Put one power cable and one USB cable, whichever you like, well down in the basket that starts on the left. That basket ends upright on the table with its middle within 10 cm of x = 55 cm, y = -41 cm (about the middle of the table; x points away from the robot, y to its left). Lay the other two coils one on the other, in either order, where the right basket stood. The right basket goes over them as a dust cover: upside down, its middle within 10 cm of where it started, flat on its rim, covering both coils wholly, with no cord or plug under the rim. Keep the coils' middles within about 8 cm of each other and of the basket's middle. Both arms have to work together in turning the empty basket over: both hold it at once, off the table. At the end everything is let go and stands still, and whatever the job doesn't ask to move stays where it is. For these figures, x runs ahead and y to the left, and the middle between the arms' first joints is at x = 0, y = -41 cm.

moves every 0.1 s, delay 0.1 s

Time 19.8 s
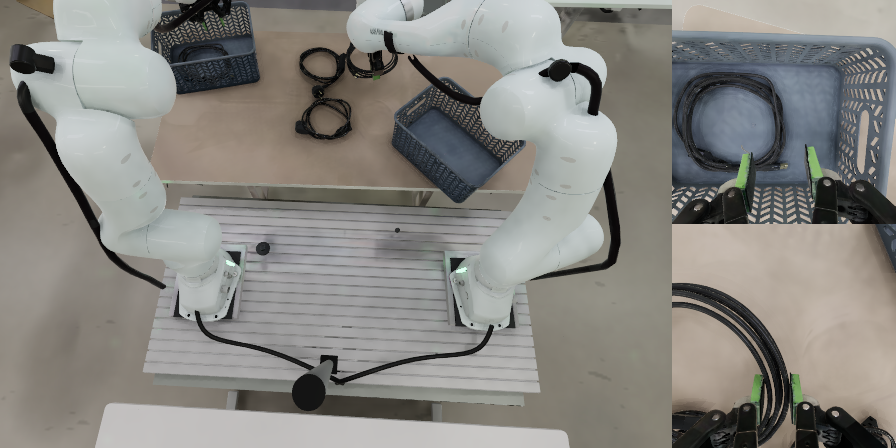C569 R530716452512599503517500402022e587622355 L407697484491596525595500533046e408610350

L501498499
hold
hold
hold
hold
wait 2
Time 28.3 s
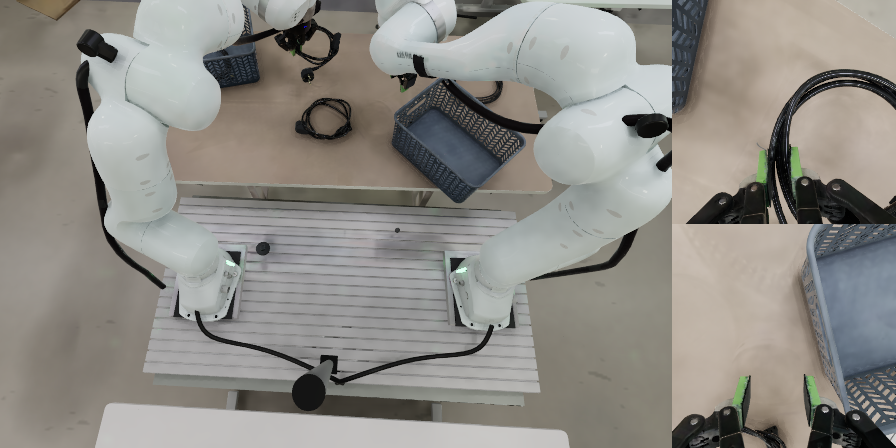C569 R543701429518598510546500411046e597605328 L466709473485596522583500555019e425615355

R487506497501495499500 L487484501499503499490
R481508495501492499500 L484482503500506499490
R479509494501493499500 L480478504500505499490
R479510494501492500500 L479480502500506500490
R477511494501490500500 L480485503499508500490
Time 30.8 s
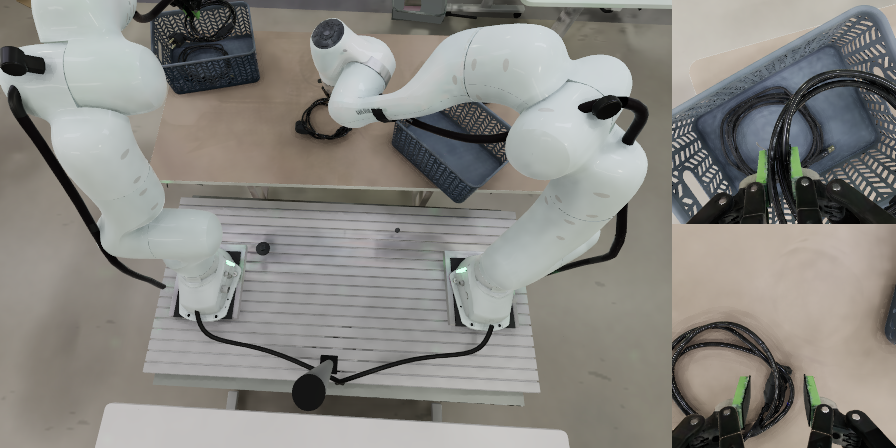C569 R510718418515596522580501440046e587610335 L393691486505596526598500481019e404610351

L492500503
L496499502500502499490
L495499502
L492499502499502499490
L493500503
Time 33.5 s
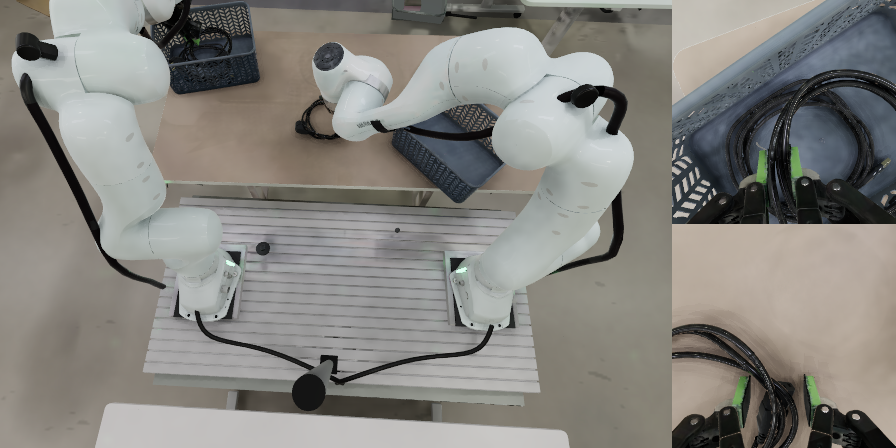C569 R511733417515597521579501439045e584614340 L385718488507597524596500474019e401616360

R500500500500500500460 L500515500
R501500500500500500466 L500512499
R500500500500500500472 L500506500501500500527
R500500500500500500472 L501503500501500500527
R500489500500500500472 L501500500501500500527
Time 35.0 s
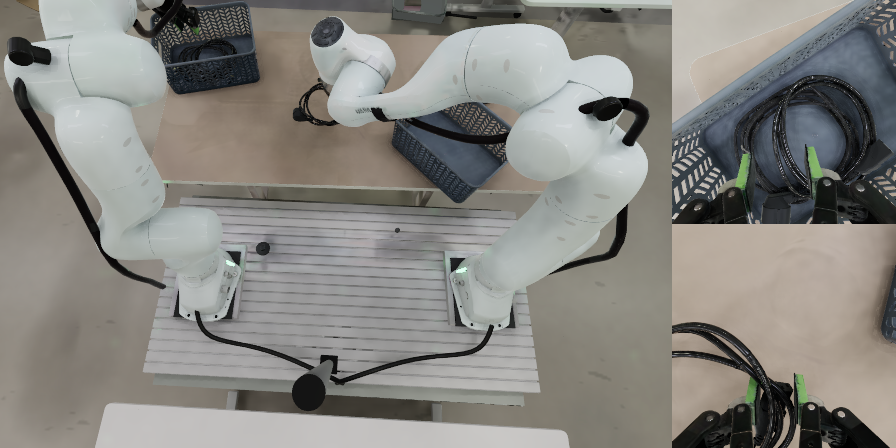C569 R511717417516597521579501439029e587610335 L385705488508596526596499473046e401614357

L500493499
L500495499
L500494499
L499491499
L499492499
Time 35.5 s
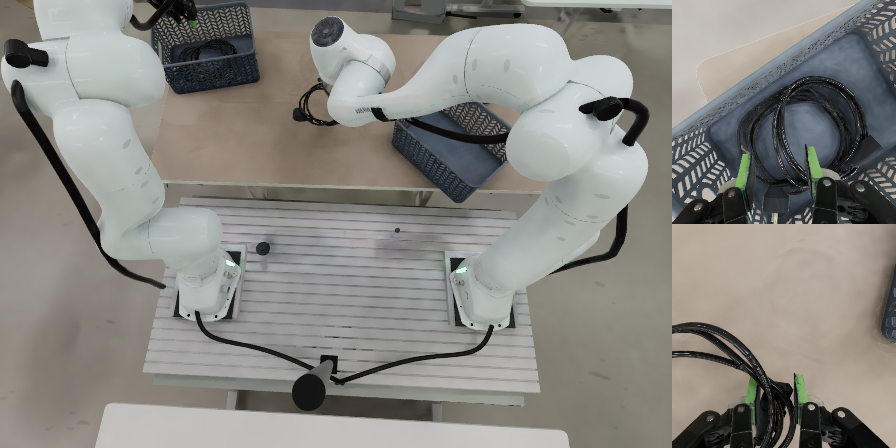C569 R511717417515597521579500439029e587610335 L385700488508596526596499473046e401613355

L499494499
L499494499
L499494499
L499497499
hold
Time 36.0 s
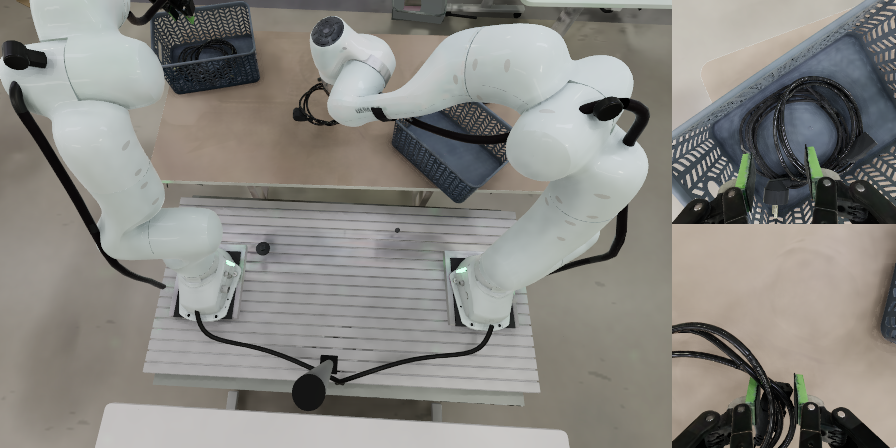C569 R511717417515597521579500439029e587610335 L385696488508596526596499473046e401612355

hold
hold
R509499506500501500490 L509501494498498501536
R518497512500502500490 L519500489496495501536
R526495518500504500490 L528499485494493502533
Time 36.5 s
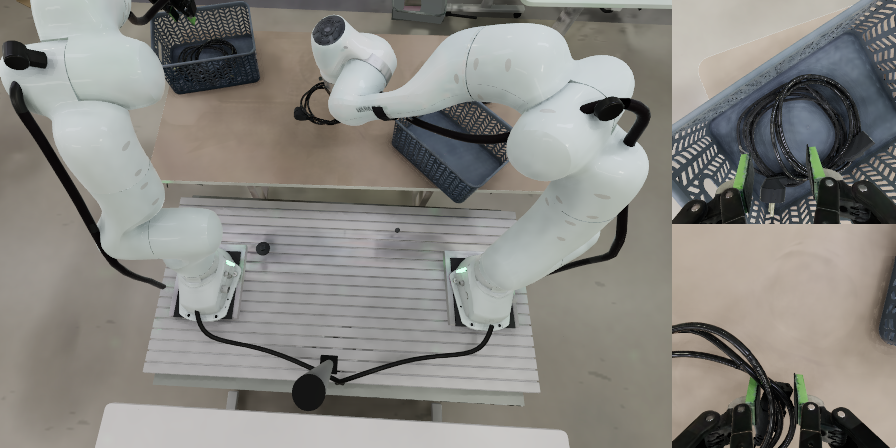C569 R513716419516597521579500438029e587610334 L388697487507597524597499476054e402612354

R526494518500504501490 L527498483494492502524
R526495518500504500490 L527500483494492502515
R528495518500504500490 L528500482494492501506
R528495518500504500490 L528499483493492501500
R528495517500504501490 L528499483493492501500
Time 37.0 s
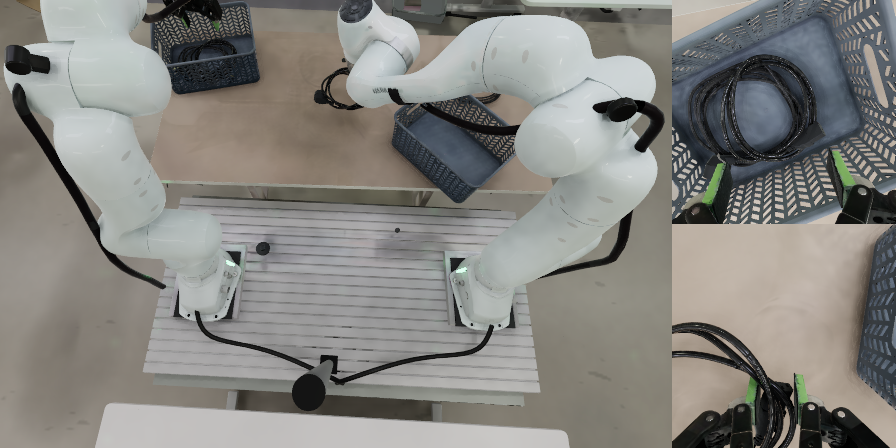C569 R528713428517597519573500432029e591609334 L403696478502599513599500490082e406610351

R528495517500504500490 L528499484493491501500
R527495516501504500490 L529500484493491500500
R528495516501505500490 L529500484493491500500
R529494516500505500490 L529501484493491500500
R530495516500504500490 L529501484493491500500
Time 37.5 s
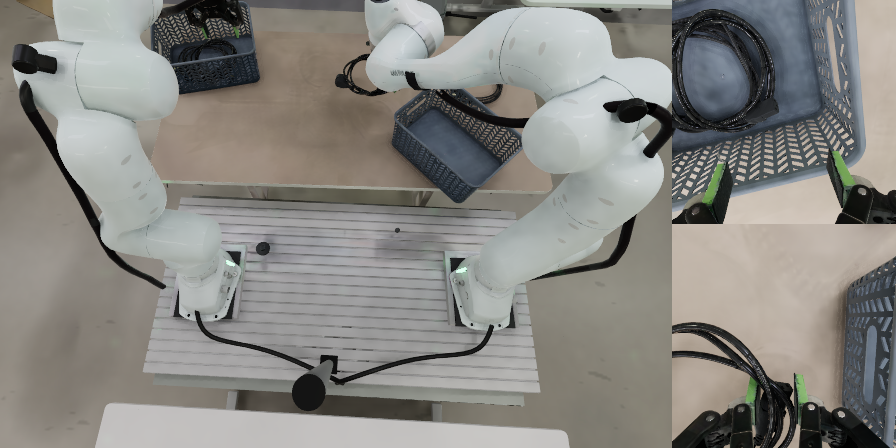C569 R543710437519596518567501426029e595608334 L418697469500600500600500507082e410610350

R529496516500504500490 L529501485493491499500
R529495514500505500490 L529501485493490498500
R529495514500505500490 L530502485492490498500
R529494514500505500490 L530503484492490498500
R530495513500505500490 L531503485492490498500
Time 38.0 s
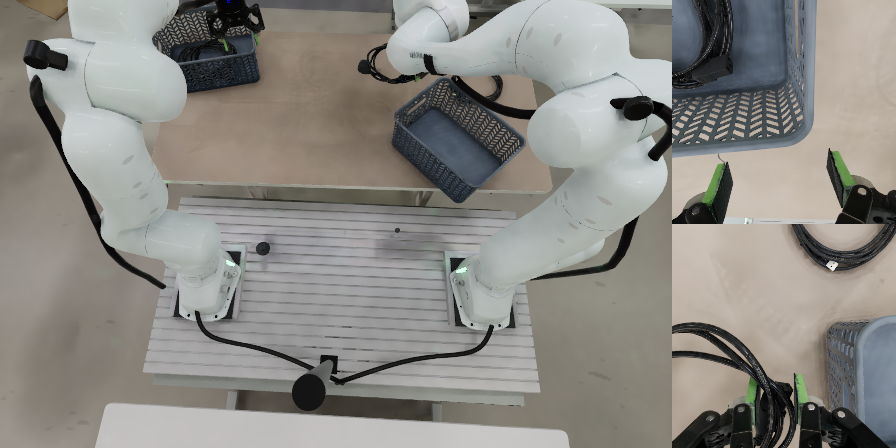C569 R559707444521597516560501420029e598607334 L433698459503599487597500525082e413611351

R531495512500505500490 L530503485492489497500
R531495511500505500490 L530503485492489496500
R531496510500505500490 L530504485492489496500
R531497509500505500490 L530504484492489496500
R532499508500505500490 L531505484492488495500
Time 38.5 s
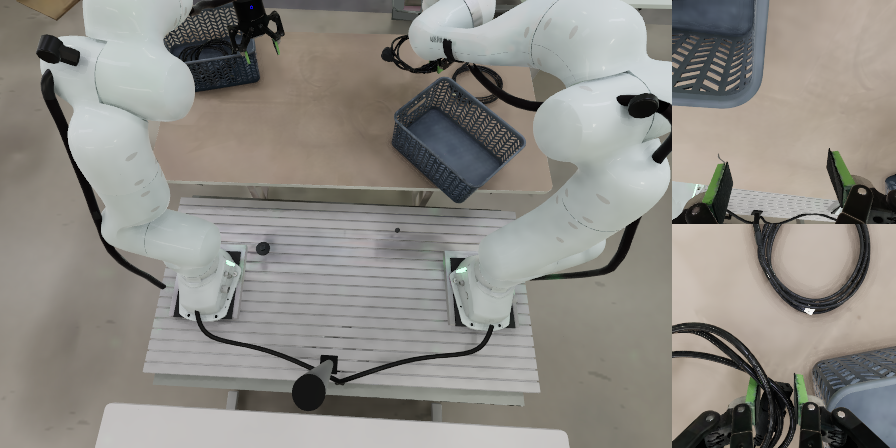C569 R576705450522597514552501415029e601607334 L449700451512596474590501544082e415612354

R532499507500505500490 L530505485492488495500
R533501505500505500490 L529506485492488495500
R533503503500505500490 L531506485493487494500
R533505501500504500490 L531507484493487493500
R532507500501504501490 L530507484494488493500
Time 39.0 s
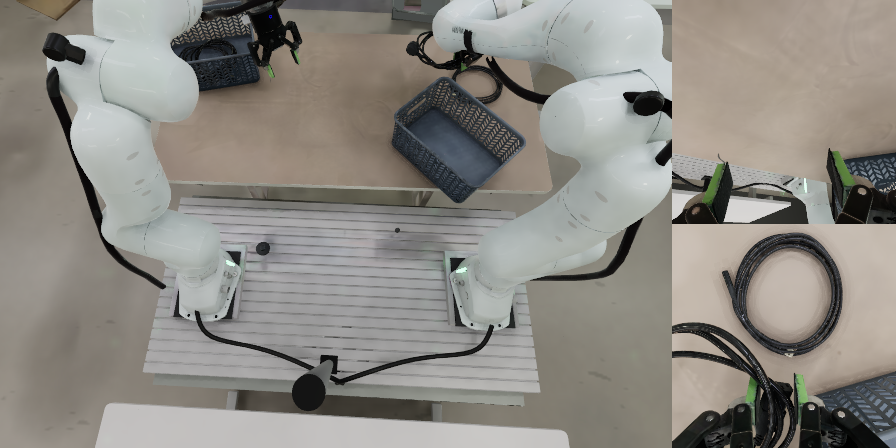C569 R594705452524597511543500410029e604607334 L464703442528589464577501563082e417613354

R532509498501504501490 L530506484494489494500
R531511496501503500490 L531506485495488494500
R529513493500503500490 L531506484495488493500
R529515492501503500490 L530506484495489493500
R530515491501503500490 L530506484496489493500
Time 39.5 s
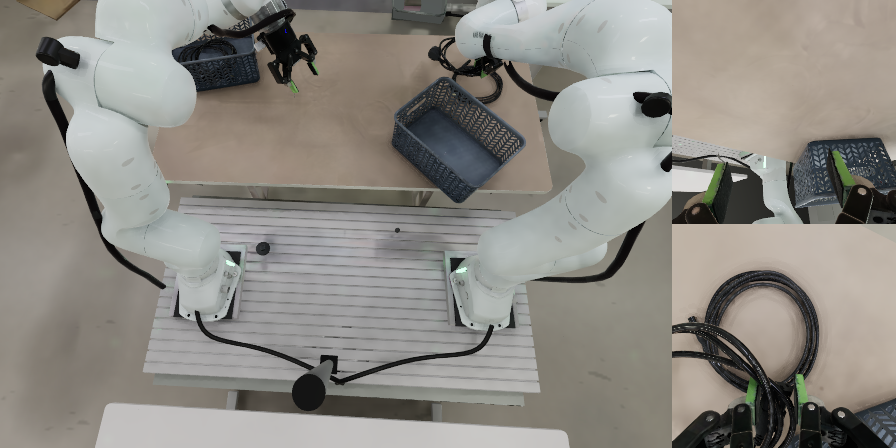C569 R610711449524597509537500407029e607606333 L480706433546580462562501578082e417611351

R529515491 L530506485496489493500
R527516491500502499490 L530507484497489493500
R526518492501503499490 L530506485497489493500
R516522496 L531506485497489493500
R506525500 L530506484497490493500
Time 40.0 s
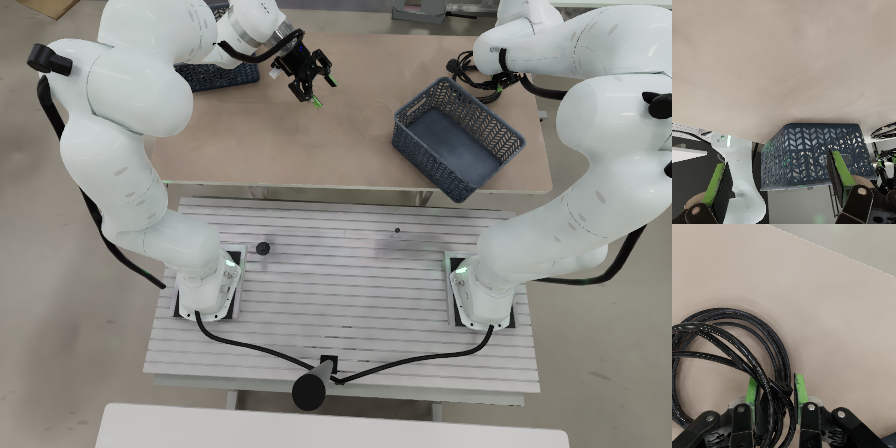C569 R624719444524597509532500405029e610606332 L496710425562571467546501589082e418609346

R499521502 L529506485498490493500
R500515502 L530506485498490493500
R501506501500500500518 L530506485498490493500
R501503501500500500518 L530507485499490493500
R501501502500500500518 L529506485499490493500
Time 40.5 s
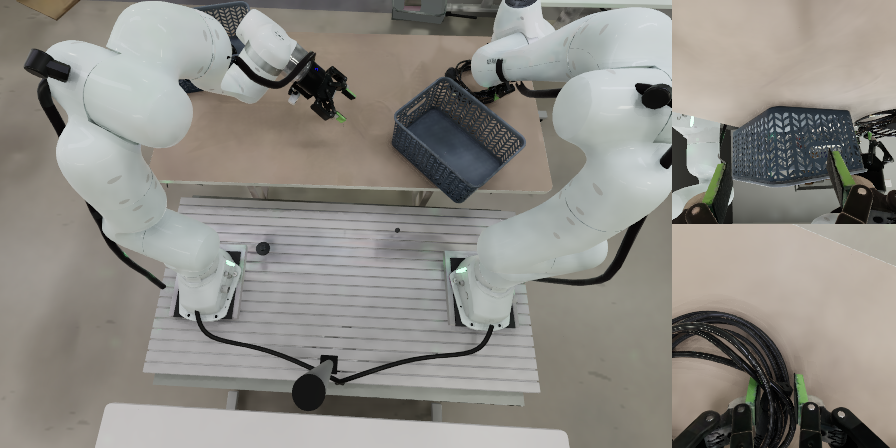C569 R625727444524597509532500405032e610607335 L512713416576561476529502596082e420608342

R500501501500500500511 L529506485499490493500
R500490501 L528505486500491493500
R500478501 L527506487500491494500
R500465499 L521505490500493495500
R499464498 L516505493500495496500
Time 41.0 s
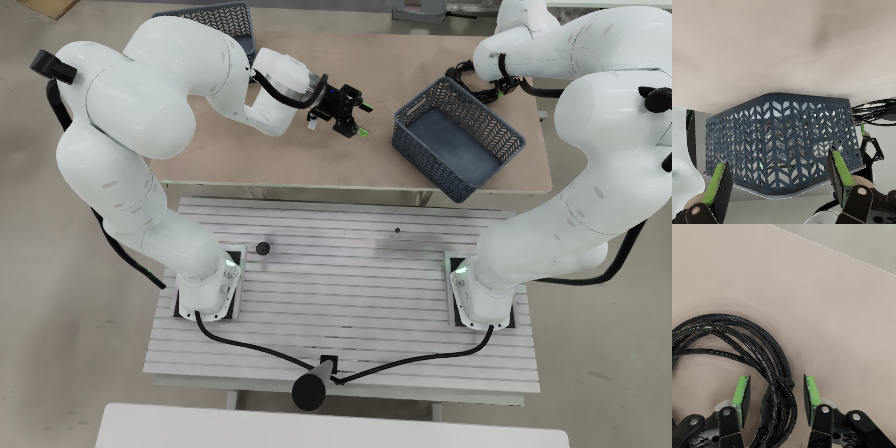C569 R625721445524597509532501405047e610606333 L526716408585551488514501599082e423607340

R499468499 L512504495500496497500
R500472500 L511503495501496498500
R500475499 L510502496501497498500
R499478499 L506502497500498498500
R499483499 L504502499500498499500
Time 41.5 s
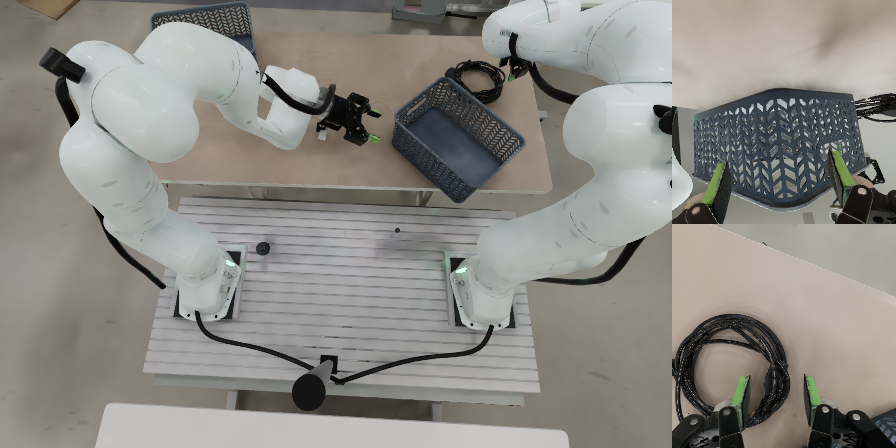C569 R625704444524597509532501405047e610604326 L532717405588546493508501600082e425608339

R499491500 L503501499
R500493500 L503501499
R500493500 L502501499500499499500
R500491500
R499492499 L502501499
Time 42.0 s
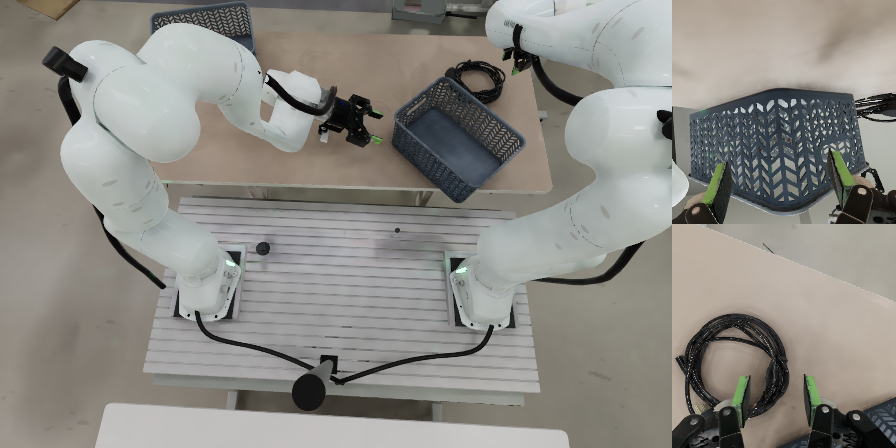C569 R625699444524597509532501405047e610603324 L534717404589545494506501600082e425608340

R499493499 L502501499
R499493500 L502501499
R500493500 L502501500500499499500
R500496500
hold
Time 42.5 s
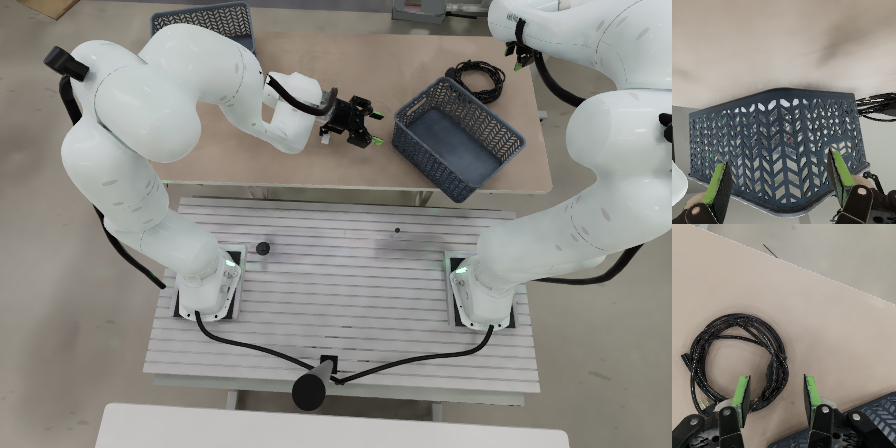C569 R625695444524597509532501405047e610603323 L534717404589544495505501600082e425608340

hold
hold
hold
R501503492498501506536
R504506484497503511536
R508508478495504516534
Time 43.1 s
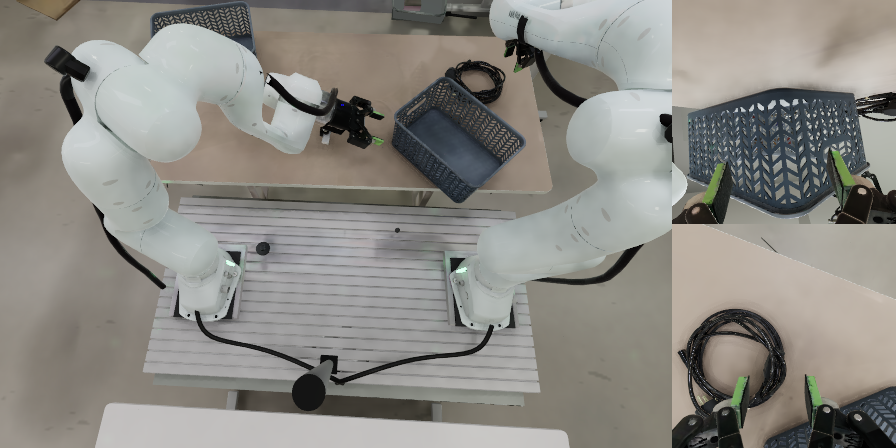C569 R625696442519598507530500405053e611603323 L535718404590544495505501600082e425608340

R507509475495504517525
R505510475495505518516
R506510475496505517507
R505510474496504518500
R505511474496504518500
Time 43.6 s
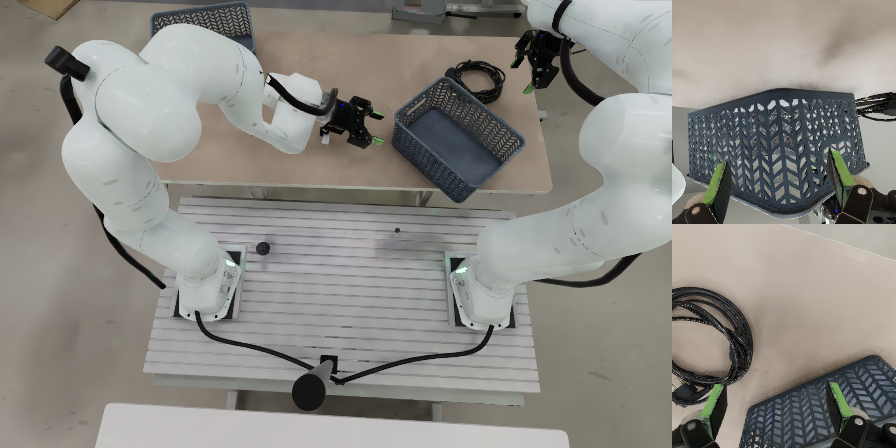C569 R628701429488599498521500402083e614602319 L535718404590544495505501600082e425608340

R506511473496505518500
R506511473497505518500
R506510472498505518500
R506511471498505518500
R505511470498505518500
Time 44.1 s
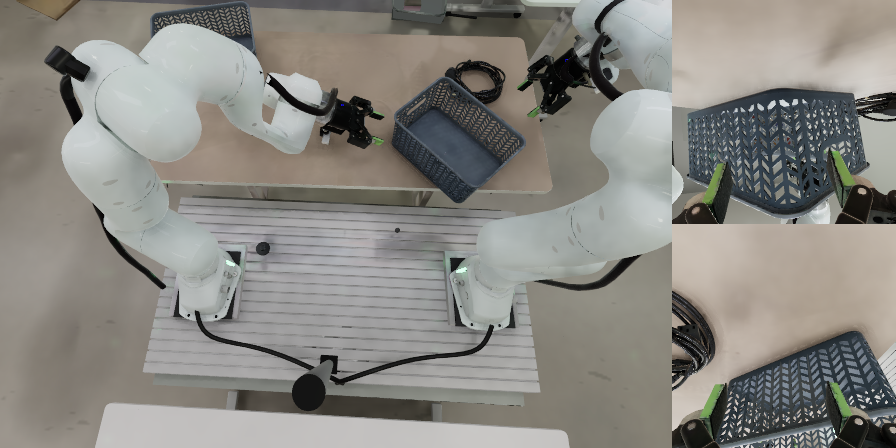C569 R630706414455589495512500401083e617602317 L535718404590544495505501600082e425608340

R504512470498505518500
R505512470498504518500
R504512470499504518500
R503511471499505518500
R502510474499505516500
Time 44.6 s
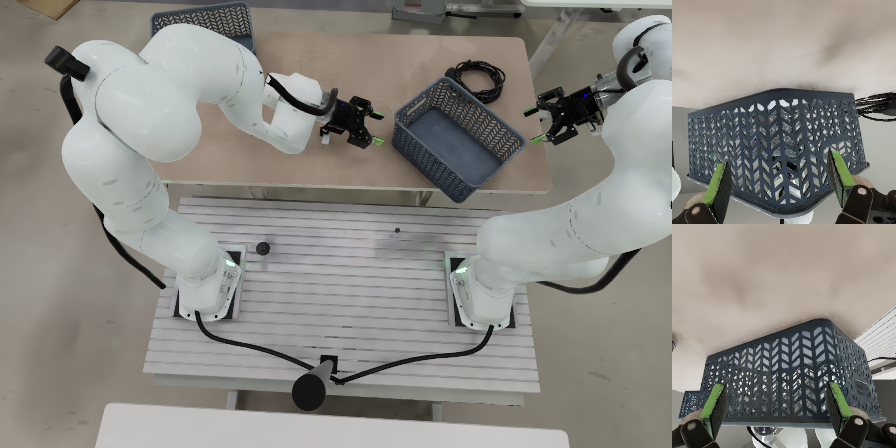C569 R632712398427569498503500400083e621603318 L535718404590544495505501600082e425608340

R501507484500503509500
R500505489500502507500
R498504488500502507500
R501506485500502508500
R502504492500501504500
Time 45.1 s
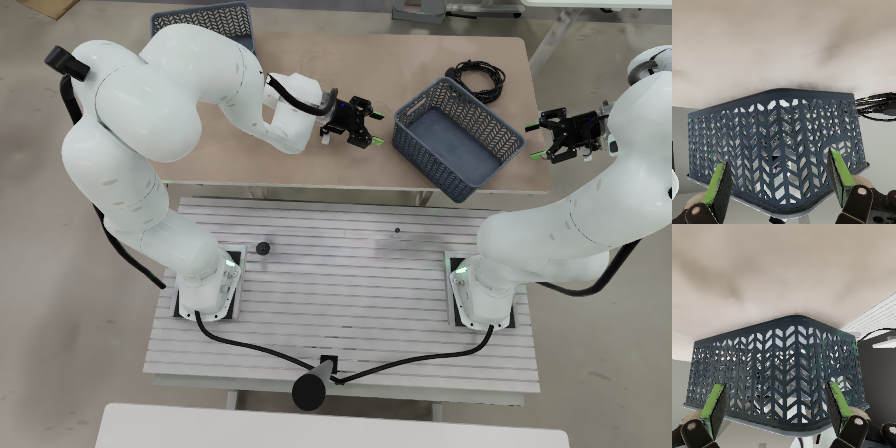C569 R631715389416554502497500400083e624604321 L535718404590544495505501600082e425608340

R500502496500501503500
R500502495500501504500
R501504491500501505500
R502504493499501504500
R500501497
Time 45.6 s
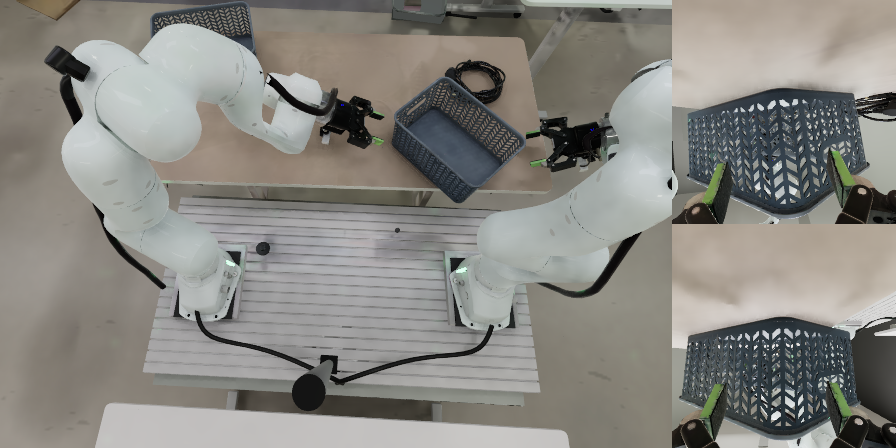C569 R631716385412547504496500400083e626605324 L535718404590544495505501600082e425608340

R500501496500501502500
R501502494500501503500
R501503494500501503500
R501502498
hold
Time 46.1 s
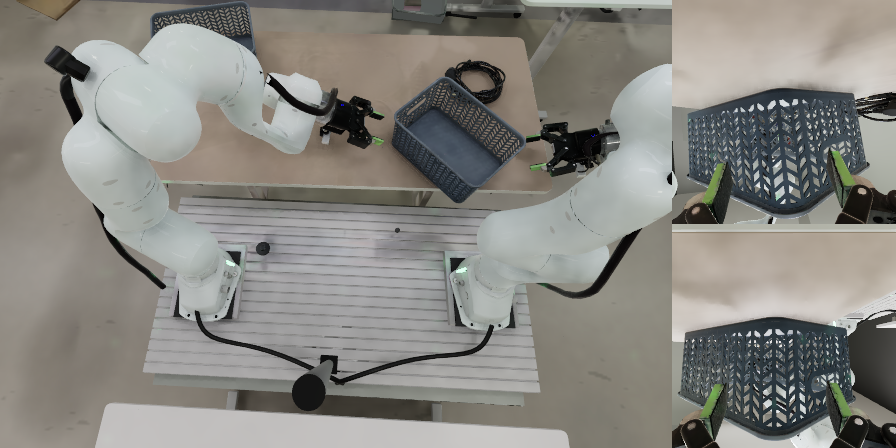C569 R631717383410544505494500400083e627605325 L535718404590544495505501600082e426608340

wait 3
R492501502 L507500501
R484501505 L514500503
R479501505 L520500503
R481501503 L519501502
R482500501 L517500500
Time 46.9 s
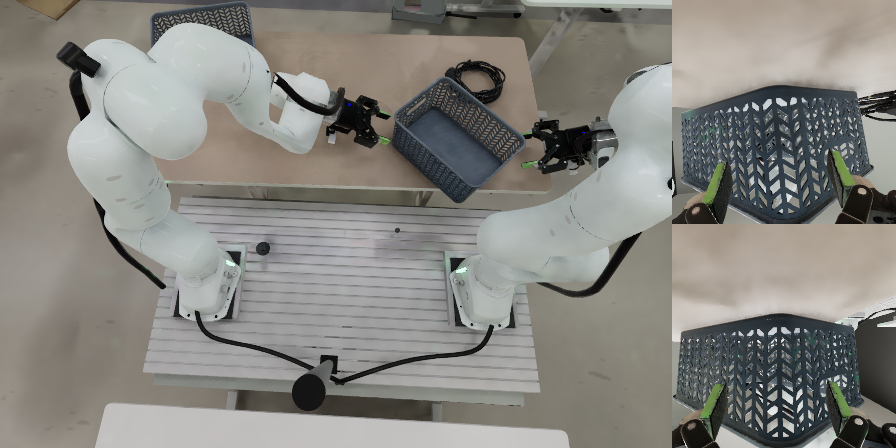C569 R625717385410543505495500400083e625605323 L540718404590544495505501600082e428610342

R482501501 L517500500
R484501501 L515500500
R487501500 L513500501
R493501500 L507500501
R497501500 L503500501
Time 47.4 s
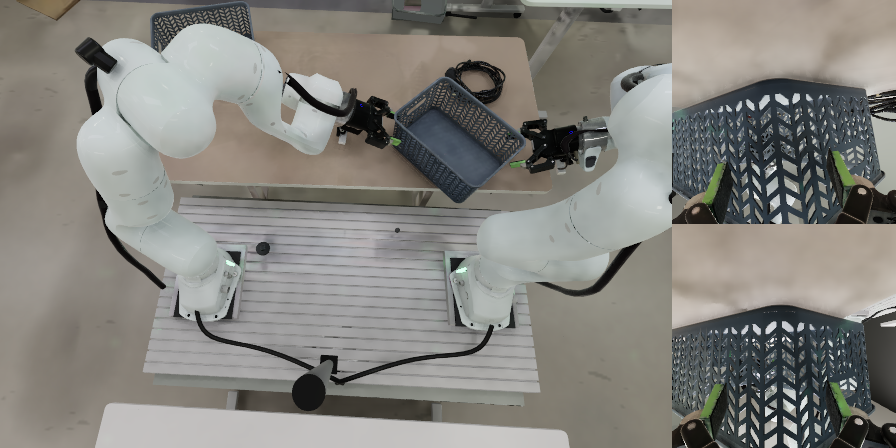C569 R617717385410543505495500400083e623604319 L547718404590544495505501600082e431611344

R500501501500500499489 L500500500500499500490
R500501501500500499489 L500500500500499500490
R500501501500500500481 L500500499500500500482
R500501501500500500490 L501500498500501500490
R499501501500500500477 L502500498500501500476
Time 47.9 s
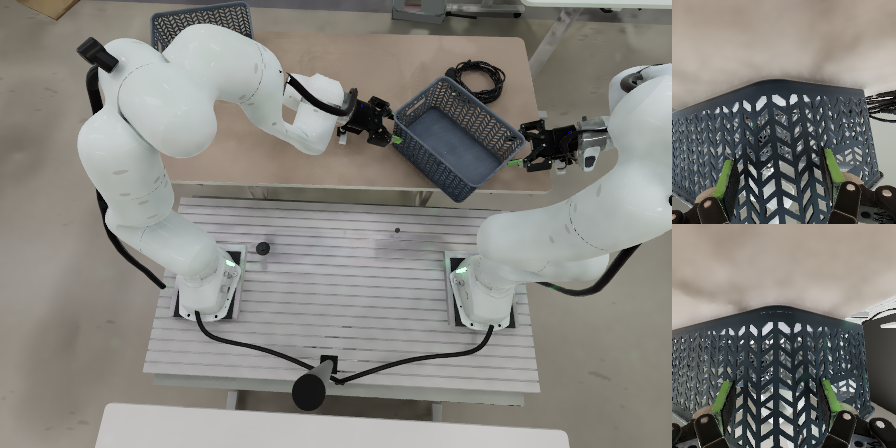C569 R618717385410544505494500400069e623603318 L547718405590544496504500600071e431611344

R497502500500500500481 L503500497500500500479
R496491500500500500482 L503490497500500500479
R496481500500500500482 L503479497500500500479
R496472500 L504471497
R496472499 L504471497
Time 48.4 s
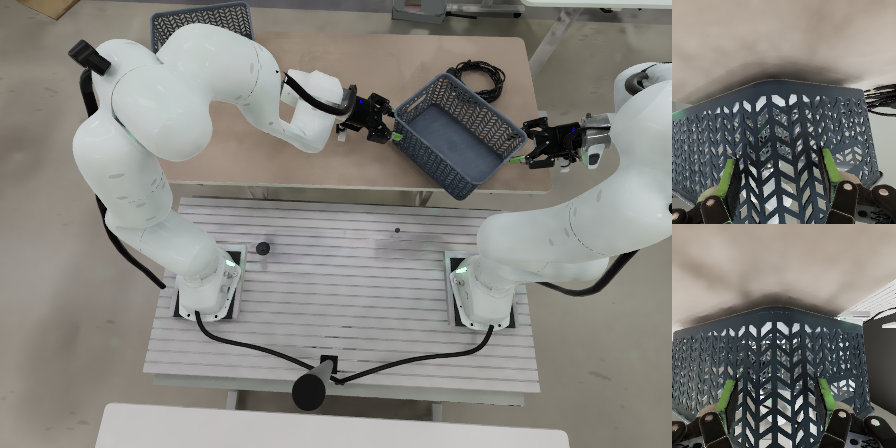C569 R618712385411545506494500400066e622603315 L547713405589545497504500600069e430610342

R497485499 L504485497
R496495500 L504494497
R496500500 L504500498
R497499501 L505498498
R497498501 L505497499
